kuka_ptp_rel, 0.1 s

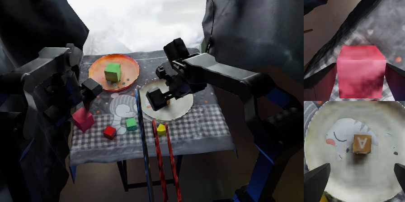R joints 20 100 70 -34 -1 -4, 386 -105 79, 40 17 -90, 41 -91 1, 76. L joints -8 114 86 -62 0 -53, 366 196 48, 0 0 -100, 70 -72 0, 56. Camera -128 -1 710, 62 -5 -78, -9 -100 -1

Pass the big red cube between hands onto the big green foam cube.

L: PTP_REL {A1 -0.02, A2 -0.03, A3 0.07, A4 -0.07, A5 -0.03, A6 -0.01}
L: GRIP(35.2)
